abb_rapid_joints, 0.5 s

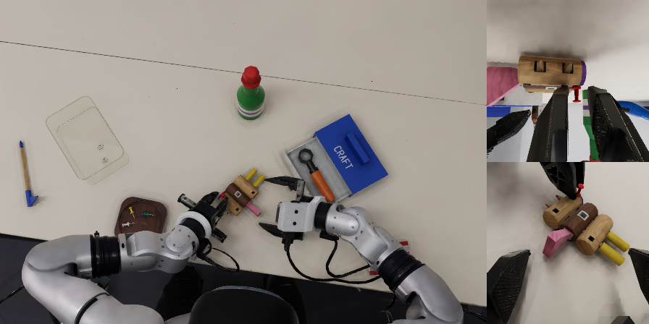R joints -43 -57 62 -3 25 -9 30, 258 -15 35, 17 86 -48, 94 0 34, 80. L joints -41 64 -72 -38 99 -12 -49, 255 75 32, 68 -31 -66, 41 91 0, 15. Camera 88 7 970, 25 3 -97, 14 -99 0
T_ROB_R: MoveAbsJ [-43.2,-56.9,62.3,-3.5,25.3,-9.2,29.6], vmax, fine, tool0;
T_ROB_R: g_MoveTo 80.0;
T_ROB_L: MoveAbsJ [-40.8,64.3,-71.6,-38.0,99.4,-12.2,-49.0], vmax, fine, tool0;
T_ROB_L: g_MoveTo 15.1;

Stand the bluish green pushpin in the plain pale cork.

T_ROB_R: g_MoveTo 81.3;
T_ROB_L: MoveAbsJ [-41.2,73.2,-67.7,-49.4,87.5,-10.0,-52.9], vmax, fine, tool0;
T_ROB_L: g_MoveTo 15.9;
